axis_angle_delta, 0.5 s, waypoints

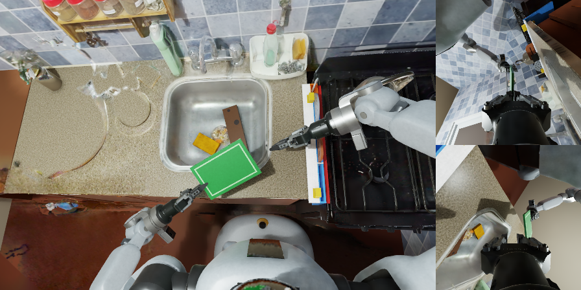R 361 -34 557, -24 85 -48, -52 31 80, 23. L 249 180 530, 52 -81 26, 50 5 -86, 6. Camera 148 7 1363, 26 16 -95, 3 -99 -16

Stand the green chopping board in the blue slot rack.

right position: -1.8 3.6 1.8; rotation: 0.74 0.18 0.64 21.0; gripper: 2.4
left position: 0.0 0.0 0.0; rotation: -0.44 0.89 -0.12 0.1; gripper: 0.0
